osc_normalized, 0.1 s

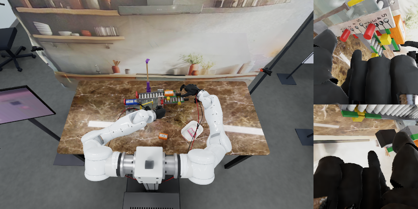R 600 -211 202, -7 88 -46, -100 -8 0, 36, tips 2 -117 210, 12 -168 195, -24 -127 100, -12 -128 91, 9 -120 81. L 463 -26 179, 70 22 -68, 27 -96 -4, 39, tips -31 119 205, -18 164 198, -28 125 101, -16 123 93, 2 118 87. Camera -164 -33 1264, 53 1 -85, 3 -100 0

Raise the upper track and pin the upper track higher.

[0.000, 0.000, 0.000, 0.000, 0.000, 0.000, 0.25, 0.000, 0.000, 0.000, 0.000, 0.000, 0.000, 0.000, 0.000, 0.000, 0.000, 0.000, 0.000, 0.000, 0.000, 0.000, 0.011, -0.018, 0.006, 0.007, -0.021, -0.025, 0.24, 0.000, 0.000, 0.000, 0.000, 0.000, 0.000, 0.000, 0.000, 0.000, 0.000, 0.000, 0.000, 0.000, 0.000, 0.000]
